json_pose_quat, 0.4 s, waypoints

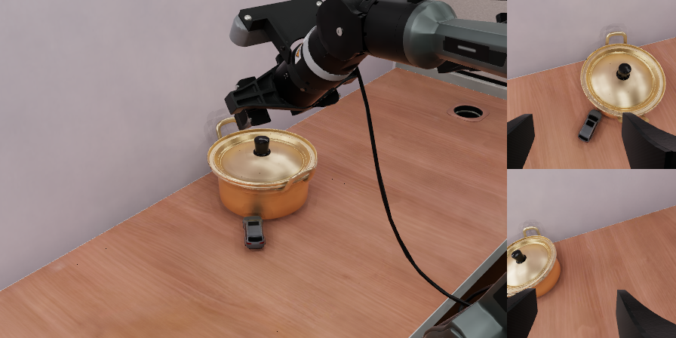R 224 -185 239, 82 -3 -58, -19 -96 -22, 61. L 334 82 230, 67 -15 -72, -26 -97 -3, 70. Camera -174 643 615, 59 -61 -53, -73 -68 -2
{"right": {"position": [0.224, -0.185, 0.239], "rotation": [0.052, -0.877, 0.138, -0.457], "gripper": 0.061}, "left": {"position": [0.334, 0.082, 0.230], "rotation": [0.034, 0.920, -0.126, 0.370], "gripper": 0.070}}

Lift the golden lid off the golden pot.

{"right": {"position": [0.226, -0.187, 0.241], "gripper": 0.060}, "left": {"position": [0.382, 0.037, 0.202], "rotation": [0.042, 0.942, -0.156, 0.294], "gripper": 0.064}}
